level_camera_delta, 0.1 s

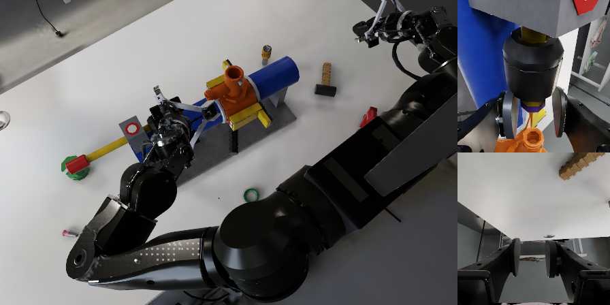R 369 695 651, -35 64 69, -89 -1 -45, 35. L -115 632 347, -11 68 73, -37 -71 60, 34. Camera 852, 0 93 37, 100 0 0

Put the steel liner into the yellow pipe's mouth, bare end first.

R500500500500500500499 L501500500500500500502
